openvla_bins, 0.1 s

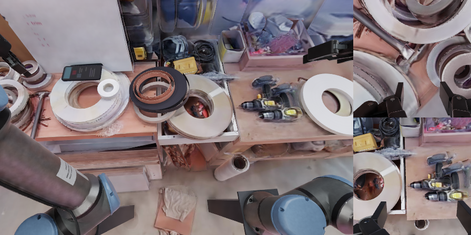R 376 -151 467, -6 -5 100, 100 -3 5, 87. L -625 -193 735, -3 41 91, -69 -66 28, 48. Camera 762, 3 -41 -91

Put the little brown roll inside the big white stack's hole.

128 128 128 128 128 128 254 122 122 134 128 128 128 140
